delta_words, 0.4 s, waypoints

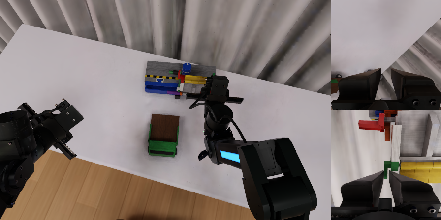R 159 617 373, 10 9 99, -99 -1 10, 7. L -275 563 211, 7 70 71, -57 -56 61, 16. Camera 763, 0 92 39, 100 0 0

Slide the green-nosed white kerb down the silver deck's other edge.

R tipnear 1 open 13 L right 0 tipaway 0 open 1
